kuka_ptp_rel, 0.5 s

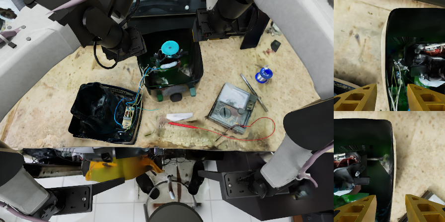R joints 19 115 119 -75 1 14, 426 -172 219, 32 11 -94, 10 -99 -8, 29. L joints -36 117 115 -63 -4 -44, 403 41 202, 40 -20 -90, 10 -96 25, 30. Camera 75 -26 611, 32 -4 -95, -8 -100 1

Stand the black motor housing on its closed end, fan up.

R: PTP_REL {A1 -0.08, A2 0.20, A3 0.18, A4 -0.18, A5 -0.32, A6 -0.28}
R: GRIP(29.8)
L: PTP_REL {A1 -0.02, A2 0.48, A3 0.85, A4 -0.60, A5 -0.21, A6 -0.02}
L: GRIP(29.7)
